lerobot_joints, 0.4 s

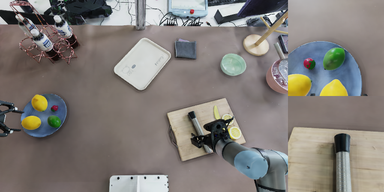R joints 10 -95 113 -52 71 62, 313 -301 34, 44 15 -89, 33 -95 0, 88. L joints -53 -77 -95 -164 -137 16, 353 518 116, 3 -47 -88, -100 -7 0, 75. Camera 212 -14 816, 35 -2 -94, -1 -100 1
{"right_j1.pos": 10.2, "right_j2.pos": -95.2, "right_j3.pos": 113.3, "right_j4.pos": -51.7, "right_j5.pos": 71.3, "right_j6.pos": 61.8, "right_grip.pos": 100, "left_j1.pos": -53.1, "left_j2.pos": -76.9, "left_j3.pos": -95.5, "left_j4.pos": -164.3, "left_j5.pos": -137.3, "left_j6.pos": 15.5, "left_grip.pos": 86}

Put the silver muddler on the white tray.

{"right_j1.pos": 9.7, "right_j2.pos": -95.8, "right_j3.pos": 114.0, "right_j4.pos": -52.0, "right_j5.pos": 70.9, "right_j6.pos": 62.1, "right_grip.pos": 100, "left_j1.pos": -53.1, "left_j2.pos": -76.9, "left_j3.pos": -95.5, "left_j4.pos": -164.3, "left_j5.pos": -137.3, "left_j6.pos": 15.5, "left_grip.pos": 86}
